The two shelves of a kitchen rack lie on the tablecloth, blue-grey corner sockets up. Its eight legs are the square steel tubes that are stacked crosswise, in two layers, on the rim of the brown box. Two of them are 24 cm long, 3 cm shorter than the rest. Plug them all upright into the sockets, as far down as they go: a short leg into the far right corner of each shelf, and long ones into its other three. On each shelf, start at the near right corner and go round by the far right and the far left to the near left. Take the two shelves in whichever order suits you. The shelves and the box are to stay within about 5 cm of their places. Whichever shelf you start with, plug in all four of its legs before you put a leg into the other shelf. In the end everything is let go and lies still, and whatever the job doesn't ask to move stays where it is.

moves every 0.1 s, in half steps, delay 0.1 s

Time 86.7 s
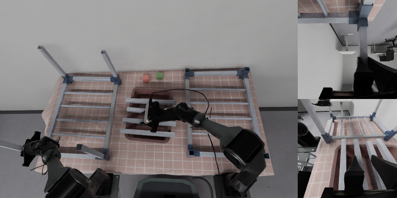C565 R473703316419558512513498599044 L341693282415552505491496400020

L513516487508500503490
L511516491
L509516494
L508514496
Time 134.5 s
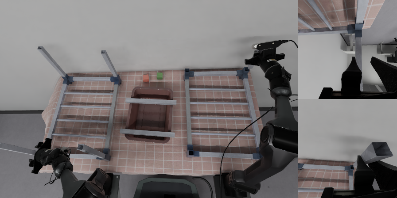C565 R613675382515548586597478496020 L351696277416551517480499402049

R496448502517504500490
R496448502517504500490
R498448503516506501490
R498448503516506501490
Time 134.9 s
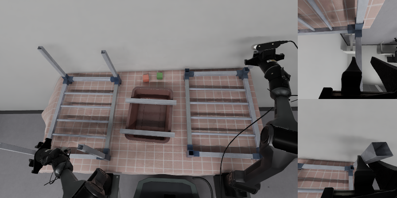C565 R613675382515548587597477496020 L351696277416551517480499402049

R498448503516506501490
R498450503514504500490
R498452503513502499490
R499456502513502499490
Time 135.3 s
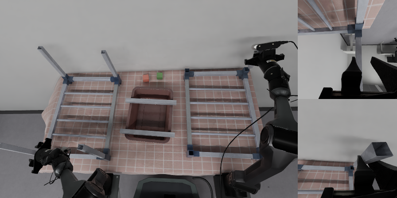C565 R613675382516547587597478494020 L351696277416551517480499402049

R499458502511502498490
R501466503508502498490
R499480502
R499490502
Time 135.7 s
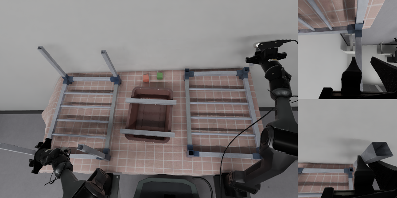C565 R613670382517543588597478492020 L351696277416551517480499402049

R499494502
hold
hold
hold
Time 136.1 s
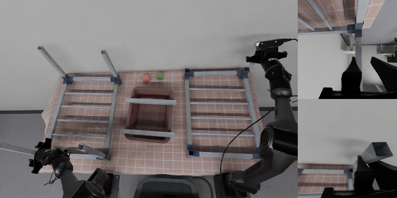C565 R613669382517542589597478492020 L351696277416551517480499402049

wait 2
R495510497
R490518493497502501490
R485524490494502501490
R483528489493504500490
